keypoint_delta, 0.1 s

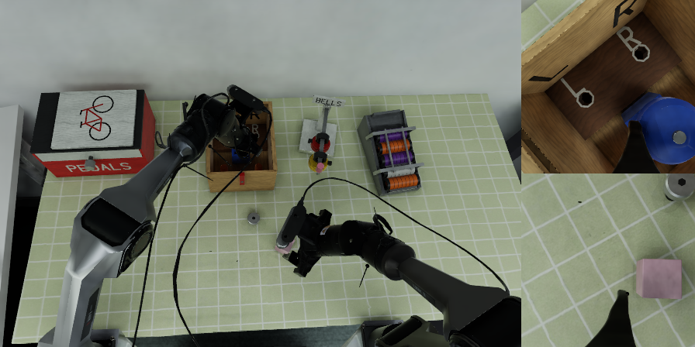R 108 838 218, -39 90 19, 44 0 90, 64. L -16 801 447, 21 94 28, 81 0 -59, 45. Camera 909, 4 91 42, 100 -4 0

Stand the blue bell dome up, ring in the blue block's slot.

R500500500498500496502500504 L498509500491500506509500493
